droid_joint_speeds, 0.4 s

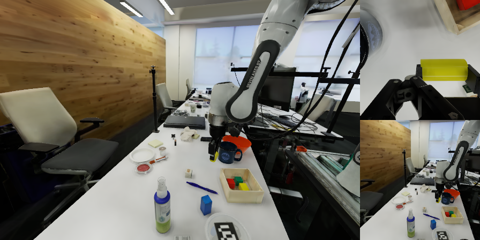R joints -22 27 5 -138 -5 167 3, 464 -135 102, 0 0 -100, 26 97 0, 60. Camera 481 467 486, 24 -91 -33, -96 -26 1

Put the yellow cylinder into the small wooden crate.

[0.39, -0.36, -0.20, -0.58, 0.26, 0.23, 1.08, 0.78]
